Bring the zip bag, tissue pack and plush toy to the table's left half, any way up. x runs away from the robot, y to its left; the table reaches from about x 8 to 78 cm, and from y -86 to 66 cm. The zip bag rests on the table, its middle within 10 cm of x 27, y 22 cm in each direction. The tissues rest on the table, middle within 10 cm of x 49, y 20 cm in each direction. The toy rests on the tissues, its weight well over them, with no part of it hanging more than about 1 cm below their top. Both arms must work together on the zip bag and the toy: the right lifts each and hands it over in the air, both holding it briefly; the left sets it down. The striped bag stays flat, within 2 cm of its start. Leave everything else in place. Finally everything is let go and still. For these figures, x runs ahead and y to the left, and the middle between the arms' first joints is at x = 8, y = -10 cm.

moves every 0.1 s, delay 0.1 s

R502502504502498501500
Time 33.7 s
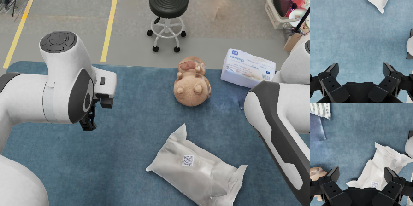C564 R579684323499600497494497400085e573598206 L456684329500600499496499400085e449598212

R505505509503496503500
R511512518506490506492
R517519525509486509492
R521529528511482511491
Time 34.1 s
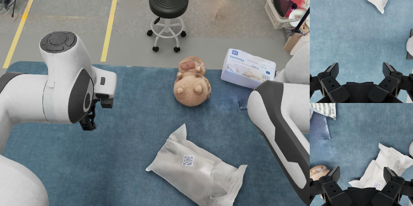C564 R581684326497600502498502400079e574597207 L456684329500600499496499400085e449598212

R522536528511480513500
R514530519507485510500
R514533515508485509500
R514535514509483510500
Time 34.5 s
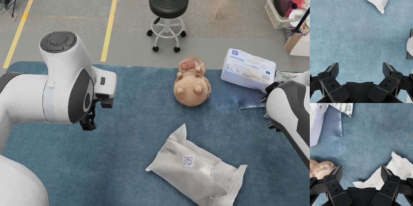C564 R589691333487598513513514402073e579595212 L456684329500600499496499400085e449598212

R510529510508486508500
R513535505508485509492
R515538502510484509492
R512534500508486508495
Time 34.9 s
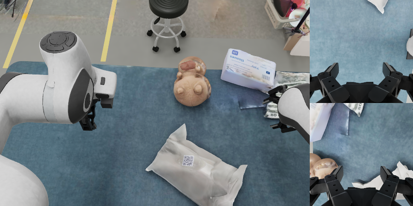C564 R594699336477595519525525406068e584594216 L456684329500600499496499400085e449598212

R513538494508486508500
R512540489509485508500
R509538489509486508500
R508539482509486508492
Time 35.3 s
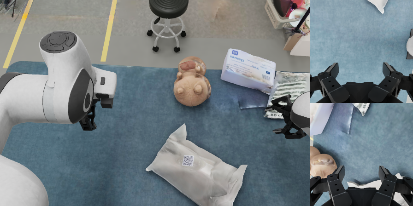C564 R600708333466591524534536413065e590594219 L456684329500600499496499400085e449598212

R506540477510485508492
R504537476510485507495
R501537471510486507500
R497535468510486507500
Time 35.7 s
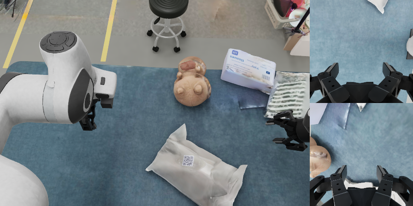C564 R603718327455585528542548423057e596595221 L456684329500600499496499400085e449598212

R495534466510486507500
R490531463510486507500
R487528460510485508500e511504500
R483525458510485508500e509504499
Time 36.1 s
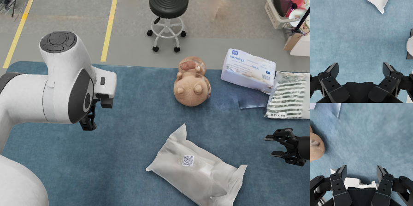C564 R603727316446579530548558434057e601597219 L456684329500600499496499400085e449598212

R485517470507489507500
R483514469506489506500
R481513465507487507500
R478515457508485508500
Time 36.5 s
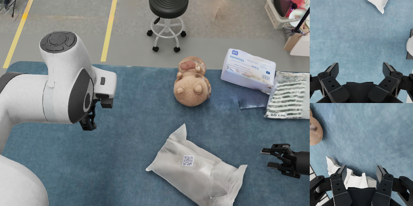C564 R599732307438572530550567445057e603598217 L456684329500600499496499400085e449598212

R483513463506488506500
R481510462506489506500
R478508459507487506500
R474507453508486507500
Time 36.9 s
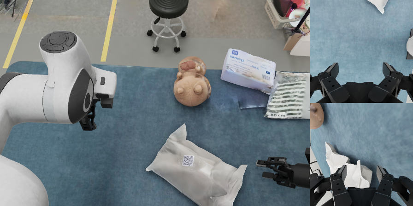C564 R594735298430566528551573456057e604599215 L456684329500600499496499400085e449598212

R479506461506489506500
R479504464506490506500
R480503467506490505500
R480502468506490505500
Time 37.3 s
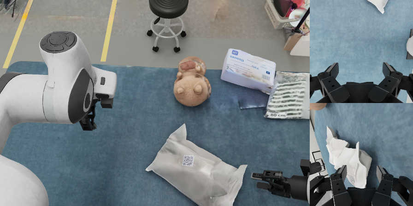C564 R588736288424560526551579466057e603600213 L456684329500600499496499400085e449598212

R482502470505491504500
R484502474504492504500
R486502477503494503500
R488502480503494503500
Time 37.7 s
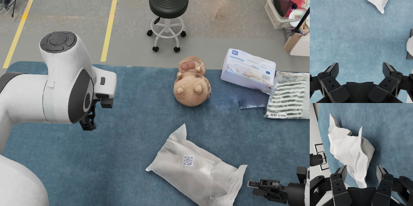C564 R584736282421556523550582474057e602600212 L456684329500600499496499400085e449598212

R489501481502495503500
R489501481502495503500
R489501483502496503500e486481549
R489501483502496503500e483479559
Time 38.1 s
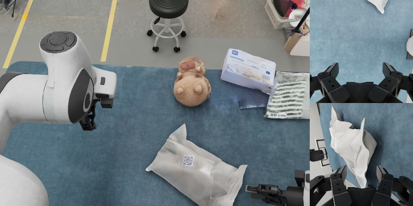C564 R582736280419554522550584478057e601598216 L456684329500600499496499400085e449598212

R491502483500496501500
R493504482498496500500
R495503485498497501500
R495502489e496496517
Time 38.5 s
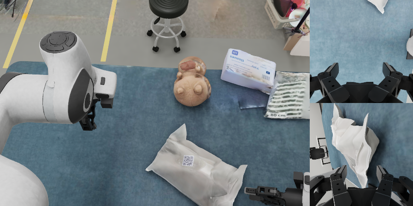C564 R580736278418553521550585480057e598594227 L456684329500600499496499400085e449598212

R495501492e499499508
R496500495
R496500496
R496500496
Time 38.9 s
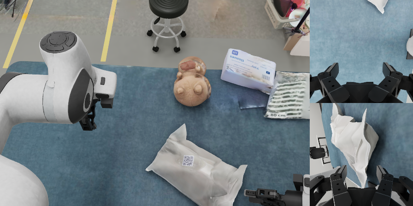C564 R580736276417552520549585480057e597593230 L456684329500600499496499400085e449598212

R497501497
R498501499
hold
hold
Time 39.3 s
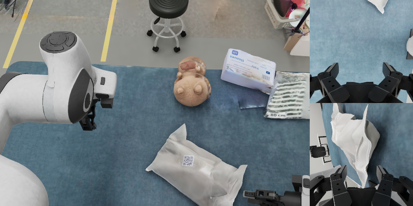C564 R579736275417552519548585481057e597593231 L456684329500600499496499400085e449598212

hold
hold
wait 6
R497503502
R492505503500501499500 L500501500499499499500
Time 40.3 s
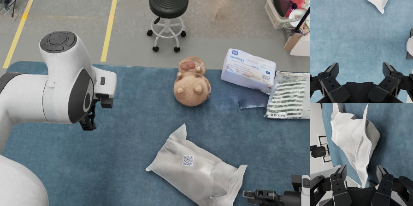C564 R579736276417552520548585481057e597593233 L456684329500600499496499400085e449598212

R482512505e479496586 L501503499497497497500
R472520501498498497500e458502625 L502505499496494494500
R467524493496496497500 L504508498493490491500
R469527488495495497500e414529646 L505511497490488488500
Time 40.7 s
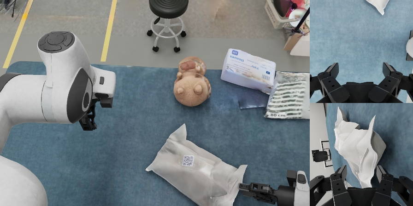C564 R574737282417549526546587482057e593593248 L456684329503600498498498400085e449597213

R478525487496495495460e416533620 L505513496487486487500
R488523484496494494460 L505513497486486486500
R497514484496496496460 L505512498486485486500
R501505489497498498460 L506511499486485486500
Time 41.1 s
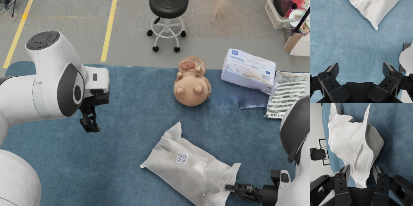C564 R565743282418552522549585482041e575598279 L457688328516598491510489401085e448596217

R502497494498499500463 L506511499486486486500
R502495495498499500472e439536532 L506511499486486486500
R500492495498499500481e429546533 L506511499486486486500
R500492494497499500484 L506510499486486486500
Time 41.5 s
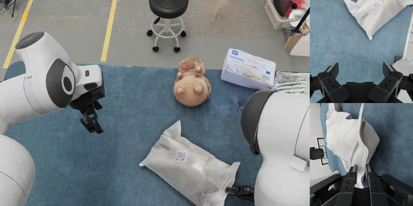C564 R566743281418553522550585482015e562606288 L459691327531594483520476405085e447593224

R501491492497499500485e430557529 L505510499486486486500
R502490491497499501486 L505510499486486486500
R501481494498500504486e469529511 L505510499486486486500
R499472498499501508490e489510502 L506510499486486486500
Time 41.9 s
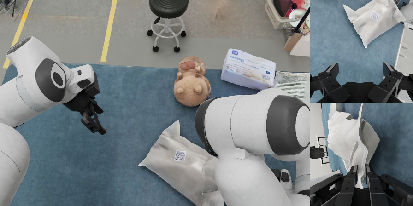C564 R566740281418553521550585483013e544618296 L461695326545586478529463412085e446591231

R494460502500501512490 L506510499486486486500
R491452504500501516490 L506510499486486486500
R489451505500501517490 L505509499487486486500
R488452507499500517490 L505509499487486486500
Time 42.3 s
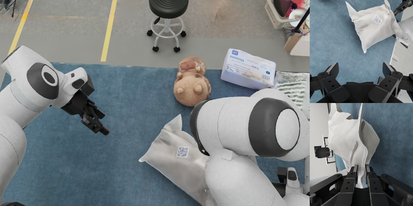C564 R566731283414546524544589486013e541620295 L462698325559577476535449421085e445590237

R487459512498498514490 L505510499487486486500
R485465517497495512490 L505510498486487485500
R484473523496492509490 L506511498486487485500
R483478526495490508490 L506512498486487485500
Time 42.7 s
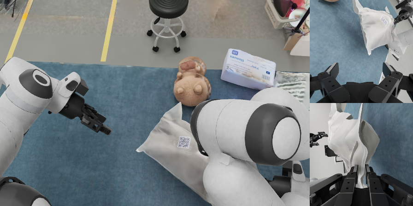C564 R565721288411538524537593491013e539618293 L464700325571566477537437432085e444590244

R483482529495490506490 L506512498487486485500
R484484531495491505490 L506512497487486485500
R485484532496492505490 L506511497487486485500
R485485531496492505490 L506511496487486484500
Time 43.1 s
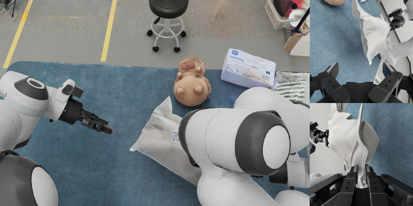C564 R562718297408537513537593496013e534618288 L465703325582554481537425445085e443590252

R485485531495492505490 L506511497488487484495
R485486531495492505490 L506511497488487484495
R485485532495491505490 L505512497488487484500
R486485531495492505490 L505512497489487485500
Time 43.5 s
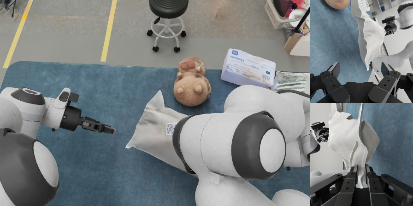C564 R560715307408538504538593502013e532618286 L467706324590541487533415459080e442591259

R489487522495494505490e516487499 L504509497492490488500
R490488519494495505490e517486500 L503507498494492490500
R491489517494497505490 L503504498495494491500
R492489516495497504490 L503503499496495492500
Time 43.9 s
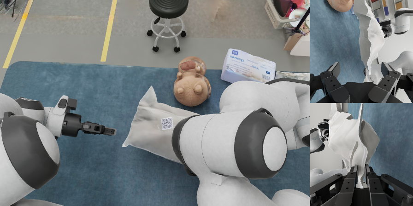C564 R557713316407538495537593506013e532618285 L468709324595531494528408471080e440592266

R495491514495498504490 L502503498497495493500
R496491513495499504490 L502502499498496494500
R497492511495500504490 L501501498499497495500
R498493510494500504490 L501500498500498495500
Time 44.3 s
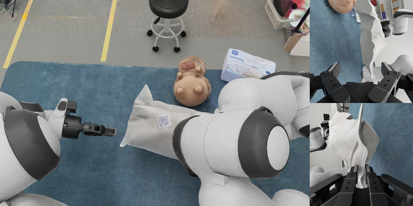C564 R555712320408538491537593508013e532617285 L468710324596528496526407475080e440593268

R499493510494500504490 L501500498500498496500
R499492509494501504490 L502500499500498496500
R500492508495501504490 L501501499500499497500
R500492506495502504490 L501501499
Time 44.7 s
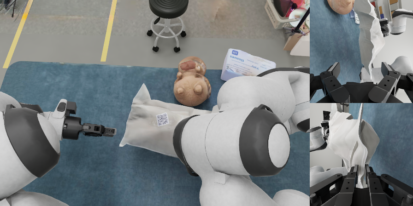C564 R555712322408538489537592509013e533617286 L468710323597526497524406476080e440593269

R500493504494502504490
R500493503494503504490
R501493502494503504490e518488502
R501493501494503504490
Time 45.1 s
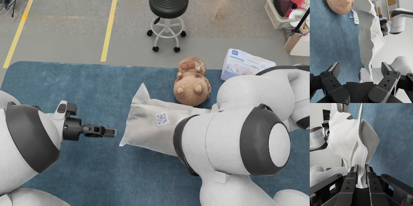C564 R555711323408538488537592509013e533617286 L468710323597524497523406476080e440594270

R501494501494503504490
R501494501494503504490
R502495500496503503490
R502496499497501502490
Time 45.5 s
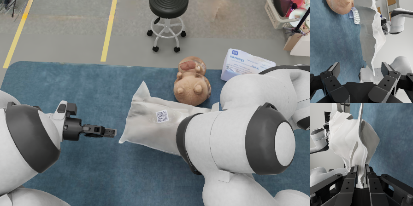C564 R555711324407536489535593506013e535616286 L468710323597524497523406476080e440594271

R501497498
R500499498
R499501498
R499502498
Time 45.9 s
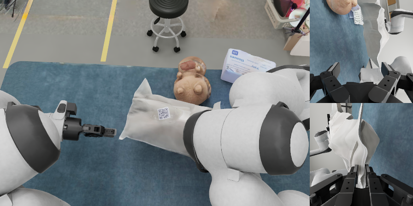C564 R555709324406533489533594504013e538614286 L468710323597524497523406476080e440594270

R500502499
R500502499
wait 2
L506490501500501503505
L512481504500503507505
L524473506500504511500
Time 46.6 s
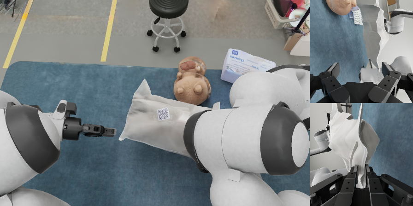C564 R555709323406533489533594504013e538614286 L468709324597524497523406475083e440593269

L535471505499505514500
L536481500499504512500
L530491495499502509500
L521502493499499506500
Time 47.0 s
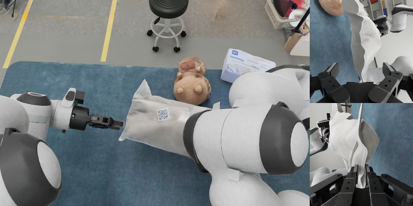C564 R555710323407534489534594504013e538614286 L477701326594533492529409472085e443591258

L515507494498498504500
L514509496498497503500
L514509498498498503500
L512507499498498503500
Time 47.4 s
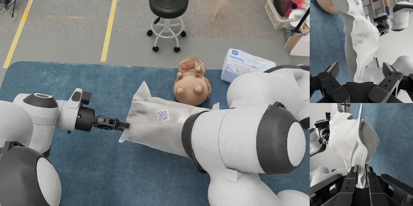C564 R555710323407535488534594503013e537614286 L480702325594533492530409472085e443590254

L511507499499498503460
L511507499499498503460
L509506498499498503460
L508505498499499503460
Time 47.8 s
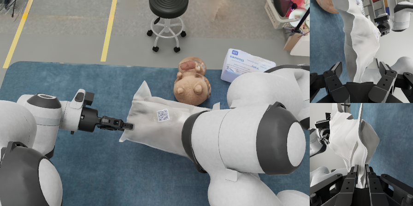C564 R555710323407535488535594504013e537614286 L482702325594534493530409473067e444590255

L506505498499499503460
L506503498499499503460
L508501496499500501460
R497501499 L509500495498500501465
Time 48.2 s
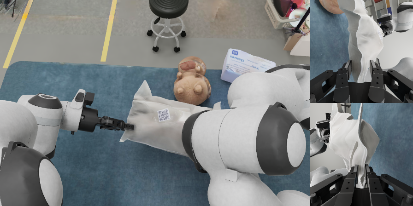C564 R556710324407535489535594505013e537614286 L482704326593535494533409473034e444590255

R497501499 L509500495499500501466
R497501499 L509500496499500501466
R497501499 L509500496499500501466
R497501499 L509500496
R497501499 L509500496
R497501499 L509500496
R497501499499500501540 L509500496
